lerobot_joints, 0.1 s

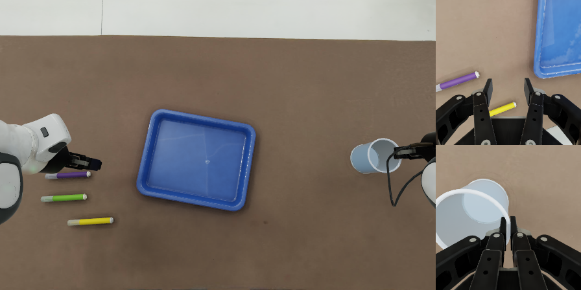R joints 16 -2 -25 -122 0 121 -12, 529 -474 146, 0 3 -100, 8 -100 -3, 7. L joints 12 -5 -19 -125 -17 118 17, 505 328 140, -5 -23 -97, -20 -95 23, 50. Camera 444 12 865, 15 -2 -99, 0 -100 2
{"right_j1.pos": 16.2, "right_j2.pos": -2.3, "right_j3.pos": -24.6, "right_j4.pos": -122.2, "right_j5.pos": 0.1, "right_j6.pos": 120.6, "right_j7.pos": -11.6, "right_grip.pos": 8, "left_j1.pos": 12.0, "left_j2.pos": -5.4, "left_j3.pos": -18.7, "left_j4.pos": -125.2, "left_j5.pos": -17.2, "left_j6.pos": 117.9, "left_j7.pos": 16.9, "left_grip.pos": 57}

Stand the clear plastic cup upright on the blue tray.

{"right_j1.pos": 20.0, "right_j2.pos": -5.6, "right_j3.pos": -18.8, "right_j4.pos": -124.6, "right_j5.pos": -2.7, "right_j6.pos": 119.7, "right_j7.pos": 0.4, "right_grip.pos": 0, "left_j1.pos": 12.0, "left_j2.pos": -5.4, "left_j3.pos": -18.7, "left_j4.pos": -125.2, "left_j5.pos": -17.2, "left_j6.pos": 117.9, "left_j7.pos": 16.9, "left_grip.pos": 57}
